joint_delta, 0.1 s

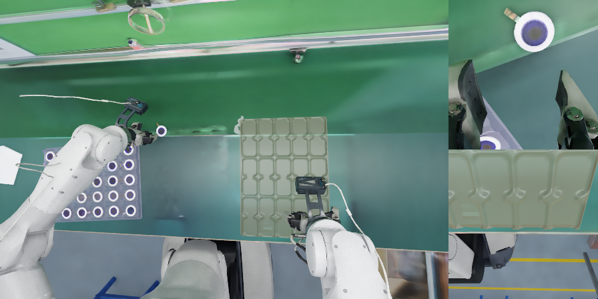R joints -99 71 77 -123 66 3 44, 310 -345 156, 8 0 -100, 1 -100 0, 125. L joints 14 -58 -7 -71 6 15 -70, 561 188 64, 24 -9 -97, -35 -94 1, 62. Camera 453 -205 835, 6 15 -99, 0 -99 -15

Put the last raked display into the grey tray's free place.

R500500500500500500500502 L498482502522501500502501
